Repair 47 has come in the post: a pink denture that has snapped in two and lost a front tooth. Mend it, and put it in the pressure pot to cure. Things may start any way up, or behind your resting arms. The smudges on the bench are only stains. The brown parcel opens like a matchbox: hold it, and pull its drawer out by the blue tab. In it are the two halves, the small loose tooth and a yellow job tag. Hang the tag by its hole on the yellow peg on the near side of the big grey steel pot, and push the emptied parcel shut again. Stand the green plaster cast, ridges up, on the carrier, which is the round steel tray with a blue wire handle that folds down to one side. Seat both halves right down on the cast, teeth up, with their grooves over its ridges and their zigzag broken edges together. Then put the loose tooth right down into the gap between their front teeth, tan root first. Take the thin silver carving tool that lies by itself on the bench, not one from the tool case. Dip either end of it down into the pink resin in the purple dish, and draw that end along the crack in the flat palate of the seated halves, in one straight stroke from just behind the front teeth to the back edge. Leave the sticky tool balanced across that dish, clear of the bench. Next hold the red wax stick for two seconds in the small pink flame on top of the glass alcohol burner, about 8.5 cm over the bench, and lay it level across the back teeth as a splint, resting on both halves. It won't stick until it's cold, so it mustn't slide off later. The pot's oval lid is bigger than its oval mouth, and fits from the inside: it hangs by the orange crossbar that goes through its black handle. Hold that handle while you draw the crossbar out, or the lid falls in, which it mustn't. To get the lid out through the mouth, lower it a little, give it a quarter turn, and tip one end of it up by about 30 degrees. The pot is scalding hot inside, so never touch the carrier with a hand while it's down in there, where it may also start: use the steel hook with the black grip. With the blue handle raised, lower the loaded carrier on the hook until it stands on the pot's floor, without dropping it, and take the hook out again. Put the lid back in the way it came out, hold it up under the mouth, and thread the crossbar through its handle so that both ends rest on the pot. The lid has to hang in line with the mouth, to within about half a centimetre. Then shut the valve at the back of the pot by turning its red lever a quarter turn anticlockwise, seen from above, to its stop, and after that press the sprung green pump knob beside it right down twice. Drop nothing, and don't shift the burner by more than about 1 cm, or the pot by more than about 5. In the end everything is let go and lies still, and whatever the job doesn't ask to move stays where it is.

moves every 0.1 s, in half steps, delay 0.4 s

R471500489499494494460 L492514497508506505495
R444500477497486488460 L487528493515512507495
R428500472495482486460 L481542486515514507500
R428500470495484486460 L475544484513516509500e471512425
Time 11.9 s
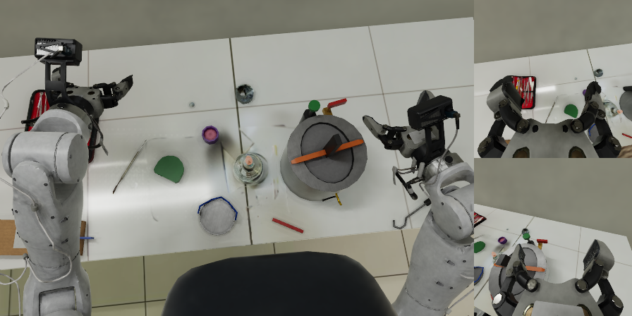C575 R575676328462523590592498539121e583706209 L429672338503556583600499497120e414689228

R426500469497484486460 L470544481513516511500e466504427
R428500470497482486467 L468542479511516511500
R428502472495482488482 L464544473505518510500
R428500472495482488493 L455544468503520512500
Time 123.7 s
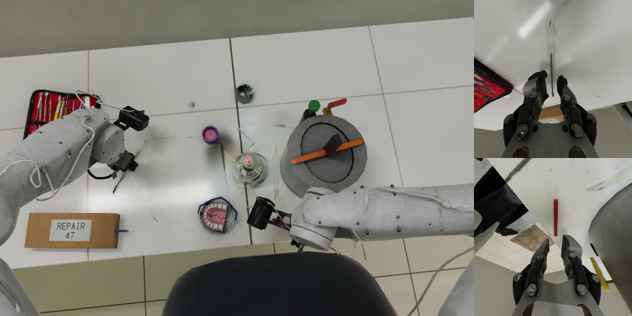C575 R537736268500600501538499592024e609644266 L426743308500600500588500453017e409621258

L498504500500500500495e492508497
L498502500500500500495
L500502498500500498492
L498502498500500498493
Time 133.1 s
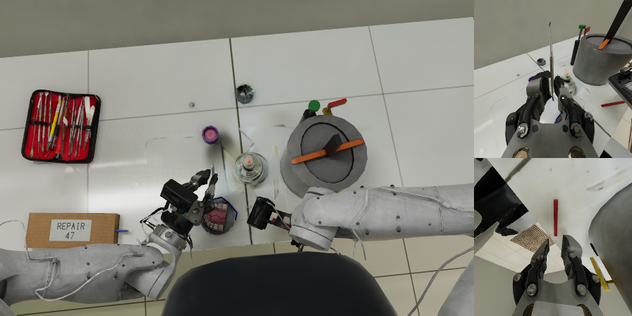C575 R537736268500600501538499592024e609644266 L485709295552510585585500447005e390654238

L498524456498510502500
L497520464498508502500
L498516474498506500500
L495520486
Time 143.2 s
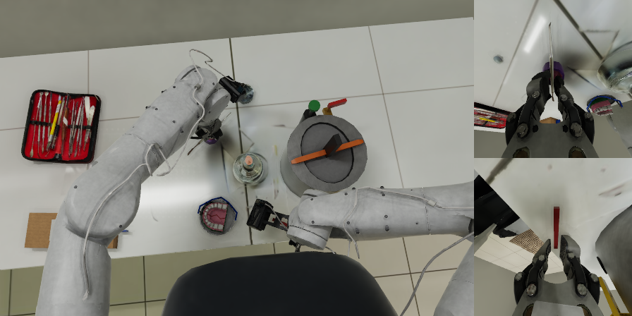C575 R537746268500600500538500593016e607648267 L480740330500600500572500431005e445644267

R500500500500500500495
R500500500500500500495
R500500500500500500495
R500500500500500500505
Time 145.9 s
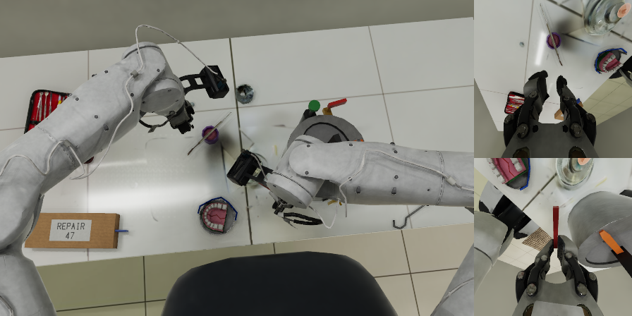C575 R524710285500600500554500584007e600630272 L468708326513599504542498409015e417623262

R467524557502516498500 L476442498507516493500
R477518534500512500500 L484458501505510494500
R484524519498508500500 L494478501
R487530515e475504508 L500490502
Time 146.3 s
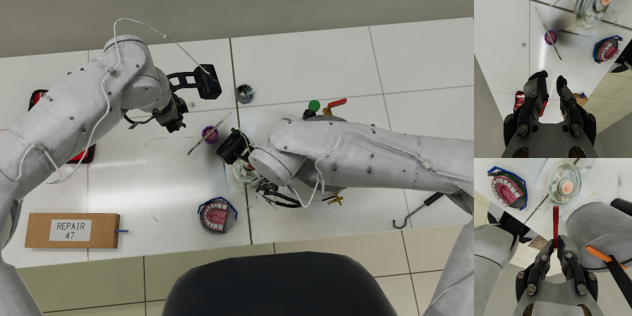C575 R517711293499600500562501578007e592629276 L465700324517598504530499405015e411619259

R489532515498504500500e475502506 L500492502
R493524513500504500500 L500492502
R495520508 L500492502
R498520500 L500492502
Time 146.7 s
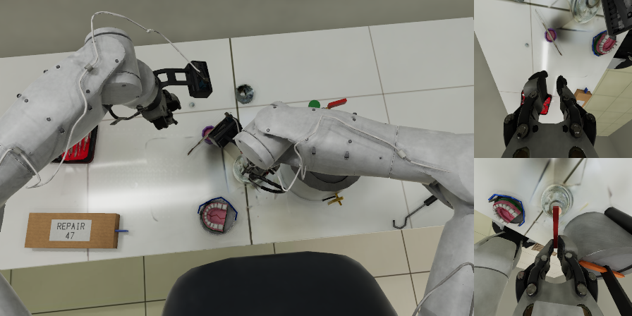C575 R513715300499600500568500574007e585630278 L463694324520598505524500403015e408617256

R500518500 L500494502
R500516500
R500516500
R500518500e492498501
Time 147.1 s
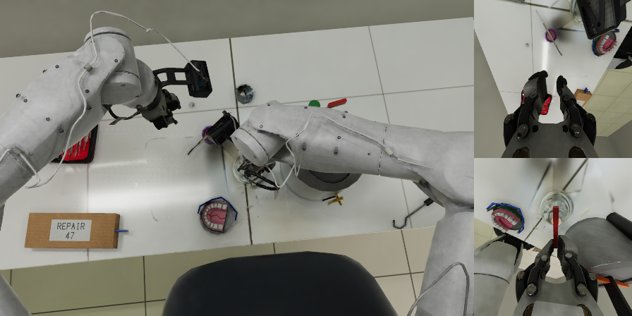C575 R511720302499600500569501572007e582631279 L463694324520598505525500403015e408617256

R500512500e492496501
R502504500
hold
hold
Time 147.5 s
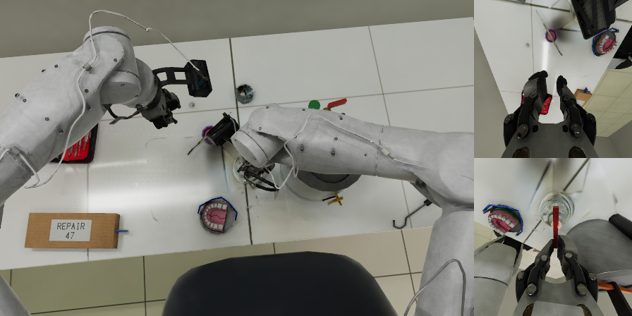C575 R511723302499600500569501572007e581632279 L463693324520598505524500403015e408617256

hold
hold
hold
hold
hold
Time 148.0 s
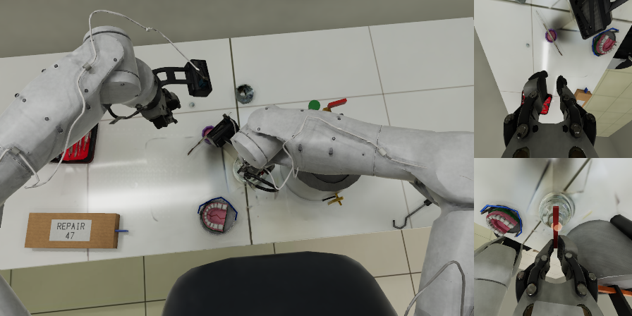C575 R511724302499600500569501572007e581632279 L463693324520598505524500403015e408617256

hold
hold
hold
hold
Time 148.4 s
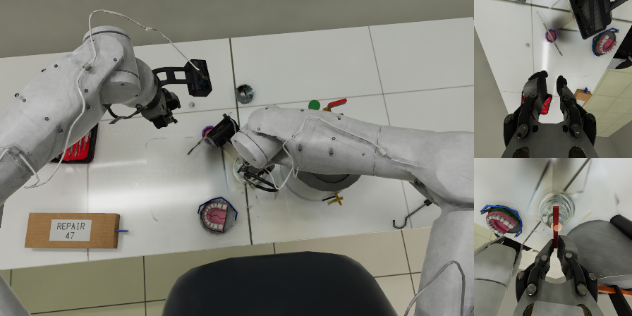C575 R511724302499600500569501572007e581632279 L463693324520598505525500403015e408617256

hold
hold
hold
hold
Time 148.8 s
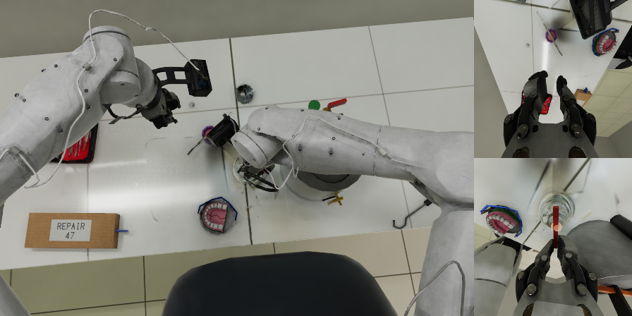C575 R511724302499600500569501572007e581632279 L463693324520598505525500403015e408617256

hold
hold
hold
hold
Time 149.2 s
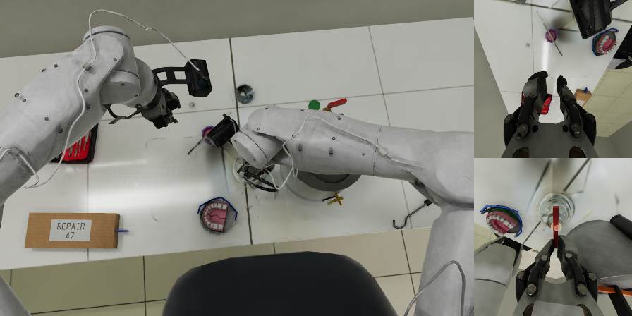C575 R511724302499600500569501572007e581632279 L463693324520598505525500403015e408617256

hold
hold
hold
hold
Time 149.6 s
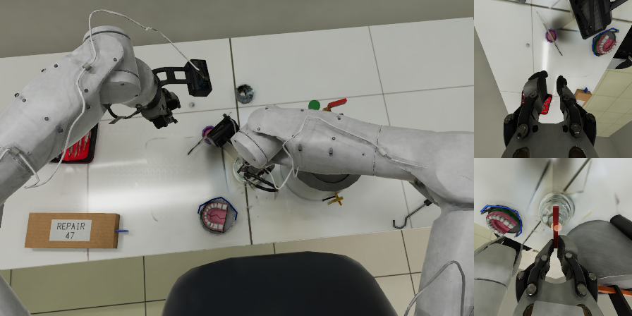C575 R511724302499600500569501572007e581632279 L463693324520598505525500403015e408617256

hold
R497484494500506500500
R493466489500512500500
R482470478500518500500
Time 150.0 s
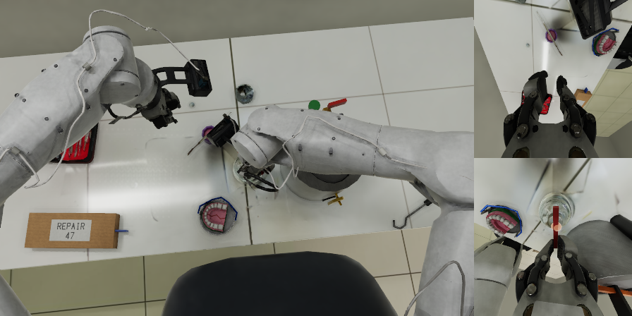C575 R511724302499600500569501572007e581632279 L463693324520598505525500403015e408617256

R476486472500524500500
R473498465500526500500
R473500463500526502500
R473498463500524502500
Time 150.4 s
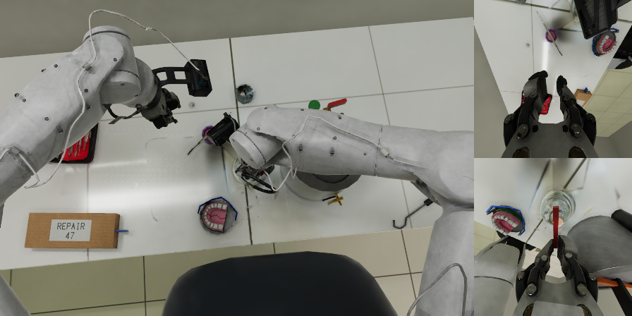C575 R510721301500600500574500567007e580631279 L463693324520598505525500403015e408617256

R473500463498526500500
R471500463498526500500
R471502461500526502500
R482500472504526498500e441404491
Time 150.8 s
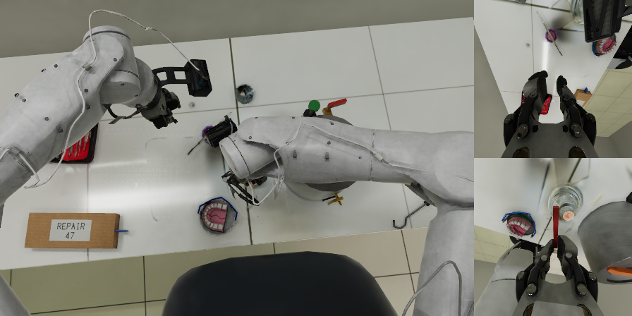C575 R506720295500600501586500551007e578631280 L463693324520598505525500403015e408617256

R486502475504528496500e443422487
R484504473504528496500
R483508468502526496500
R479512464500524498500e458482494
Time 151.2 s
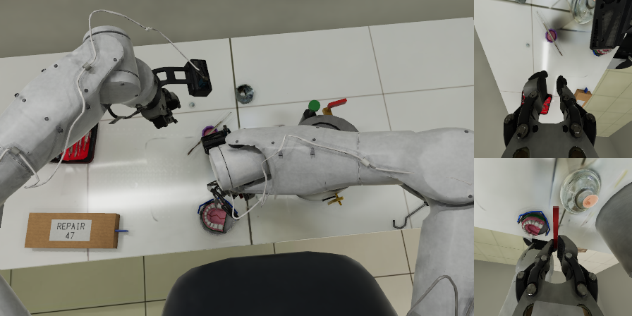C575 R500720287498600498594503534007e572626280 L463693324520598505525500403015e408617256

R477516464500524498500e458490494
R479520466500524498500
R481522468500520498500
R483520470500514500500e455482488
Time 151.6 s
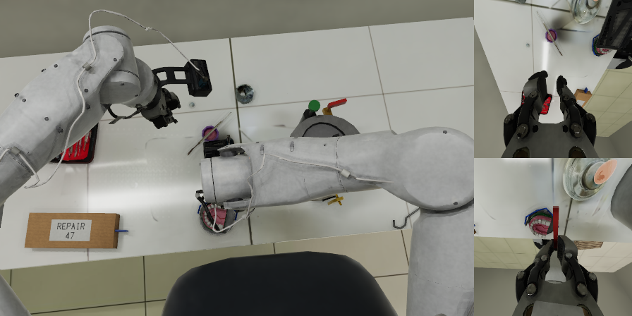C575 R496721282499600500599501515007e564617278 L463693324520598505525500403015e408617256

R486516477500512500500e451470482
R495512490502508496500
R497510492502506498500
R493508491500506500500e471482485
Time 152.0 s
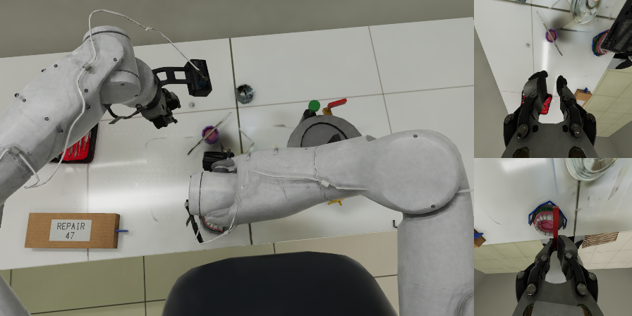C575 R491725274499600500600501496007e556616277 L463693324520598505525500403015e408617256

R495510488500506500500e467480483
R497508494502506498500
R497508492500506498500
R497506492
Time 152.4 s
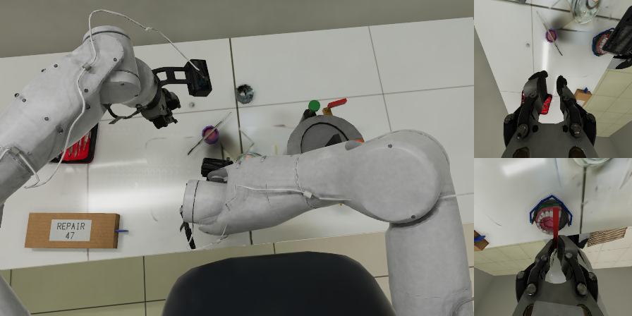C575 R488728271499600500599501490007e549613275 L463693324520598505525500403015e408617256

R498502496
hold
hold
hold
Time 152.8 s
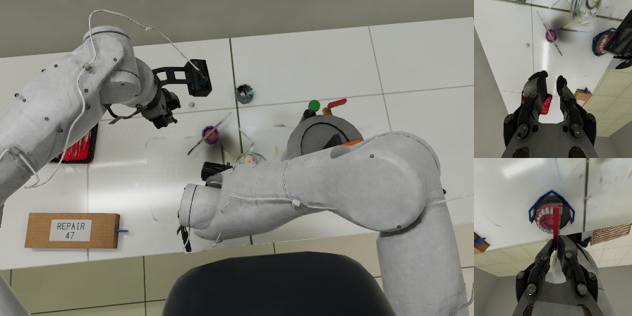C575 R487729269500600500599500485007e545611273 L463693324520598505525500403015e408617256

R500512500
R500520498500502500500
R502522498
R502518498
R502516500
R500512500
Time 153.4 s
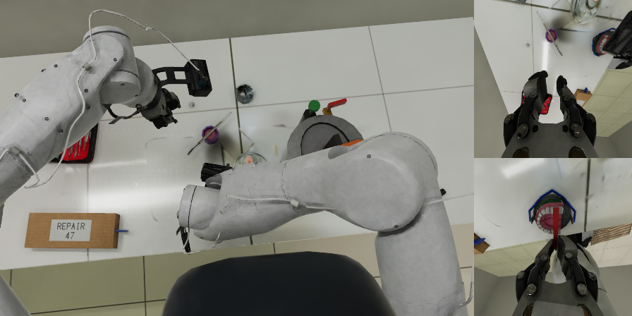C575 R487730269500600500599500485007e544612273 L463693324520598505525500403015e408617256

R500512500
R500514500
R502512500
R500508500
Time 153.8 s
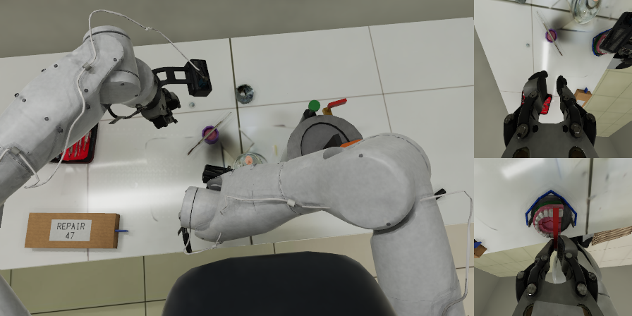C575 R488734269500600500599500484007e543614274 L463693324520598505525500403015e408617256

hold
hold
hold
hold
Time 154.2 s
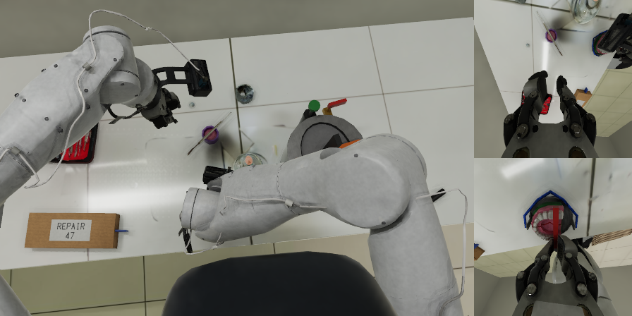C575 R488736269500600500599500484007e543616274 L463693324520598505525500403015e408617256

R500500500500502500514
R500500500500502500514
R500500500500500500510
hold
hold
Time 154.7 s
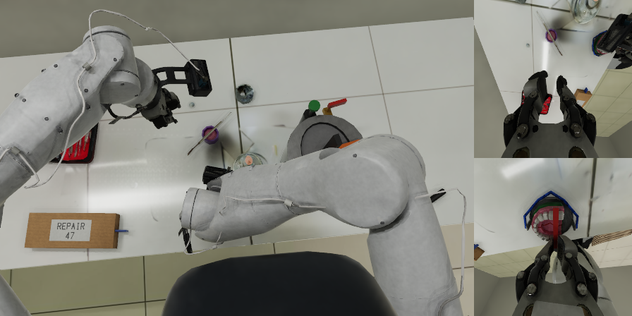C575 R487736269500600500599500484009e543616274 L463693324520598505525500403015e408617256

hold
hold
R506470499500498500500
R512440501502496500500
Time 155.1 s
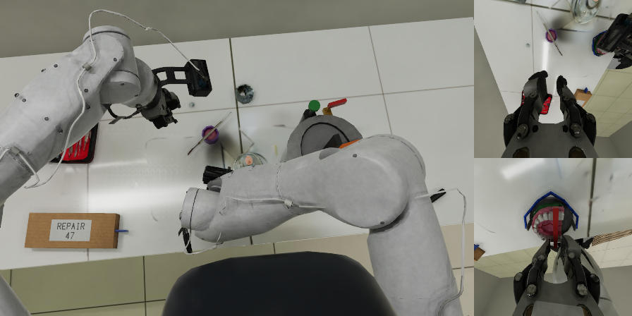C575 R487736269500600500599500484020e543615274 L463693324520598505525500403015e408617256

R506450503
R526466504504486502500
R552470503504474502500
R554470503504478502500
R556470503504478502500e540450481
R564470506506472503500e542442476
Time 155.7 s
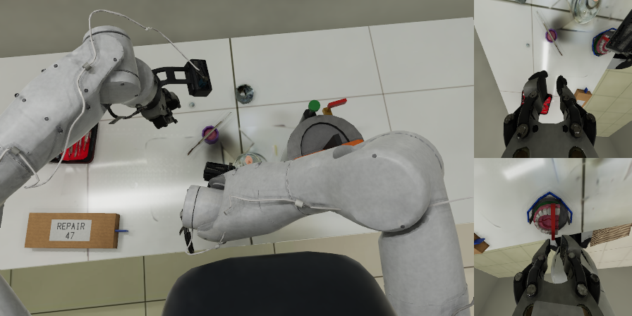C575 R490728270499600502599501487020e547609273 L463693324520598505525500403015e408617256

R557474511508478501500
R556474507506480501507
R562470506506474503507
R554474505504478502500
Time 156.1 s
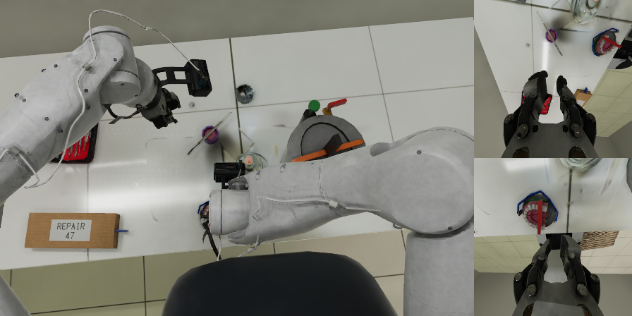C575 R500723270496600504600503506020e556602271 L463693324520598505525500403015e408617256

R554474505504478500500
R562470506506474503500
R556474507506480503500
R556474507506480503500
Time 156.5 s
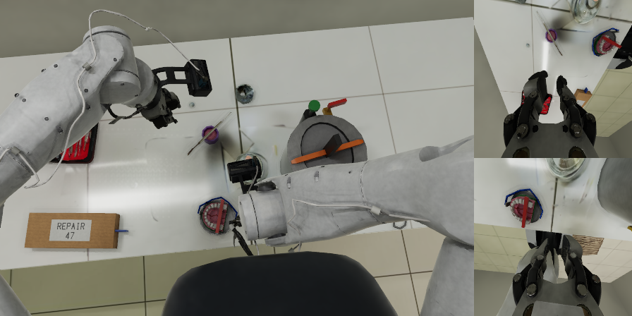C575 R511718272494599508597504524026e566594267 L463693324520598505525500403015e408617256

R560470505506474503500
R554474505506480501500
R553474509506478503500 L531496495500500496523
R561472509506472505500e567482446 L559494487503500494523
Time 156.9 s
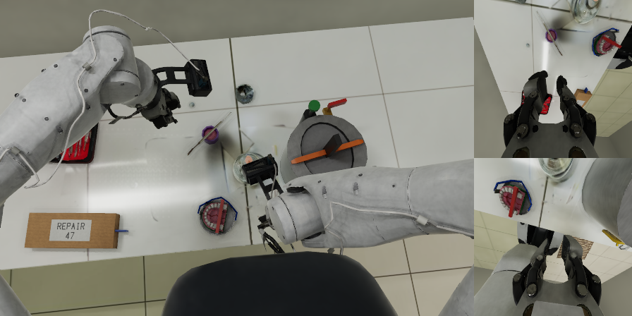C575 R522713274491599511591504540026e577588261 L463693324520598505525500403015e408617256

R551478511506482503500e558490455 L559494487503502494515
R545480510506482503500 L560492485501502494500
R551478515506472505500 L568490486503500492500
R543482514504480504500 L559492487503502492500e509512509
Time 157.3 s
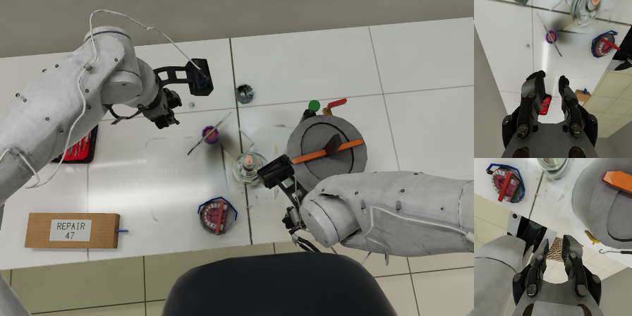C575 R533708275487598512582504558026e586583252 L465693324522597506526500403029e408617256

R541484518504482504500 L557494487503502494500e509516509
R544482522506474505500 L566496486501498492500
R536484521506482505500 L558496483501502494500
R534486523505482507500e538512475 L558496485501502494500
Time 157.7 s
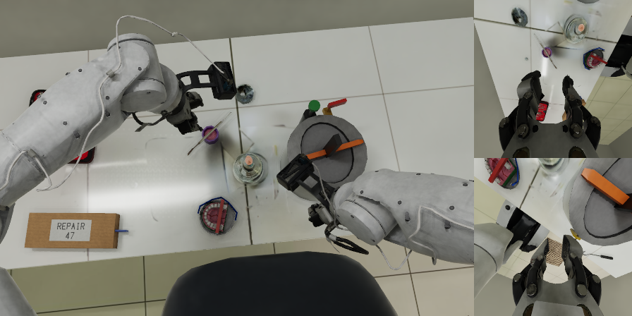C575 R542704278482597513570503571026e596581243 L477691322526596508526501403038e411616258

R538488527505474507500e542518478 L566494484501500492500
R532490527504482504500 L558496483501502492500
R526492528503480506500 L558496485501500492500
R527494533503472508500 L568494486503500492500
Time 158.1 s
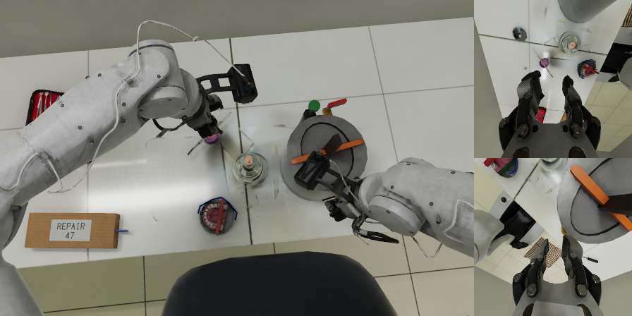C575 R550701281477596513557503582026e603581236 L488689320530595509527501404038e413618259

R525494530503482506500 L560496483503502494500
R521498532501482506500 L556496483501502494500e519518512
R521500536501472508500 L566494484501500492500e525522512
R517500534503480506500 L558496485501500492500
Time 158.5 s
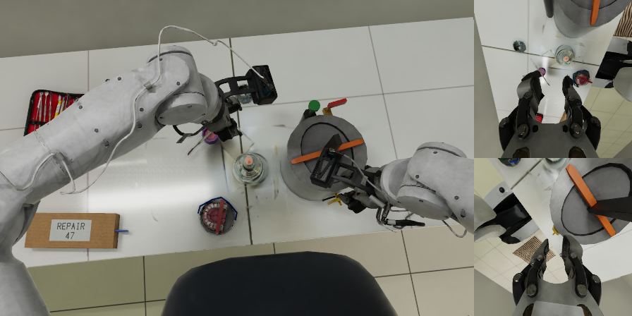C575 R556699286471595510541503591026e609584234 L499688318535593511528501404038e417618261

R513500535503480508500 L557496487503500494500
R513502539501472510500 L566494486503500492500
R513502539501482508500 L558494483501502494500
R511502537501480508500 L553496487501500494500
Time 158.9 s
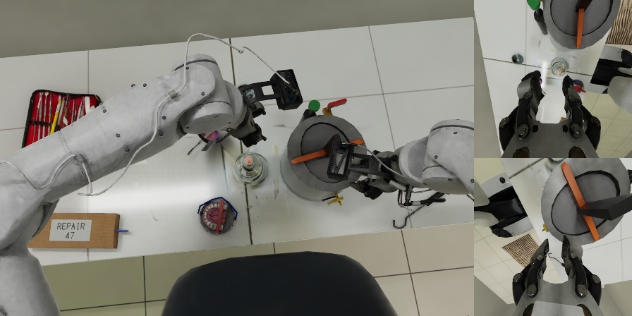C575 R561699292466594506525503597026e613589236 L511687315539591512528500404038e421620263

R510504541501472510500 L565494488501498492500
R511504539501480508500 L558496485501500494500
R509504537501482508500 L553496487501500494500e527518508
R509502535501478508500 L555494489503500492500e528520506
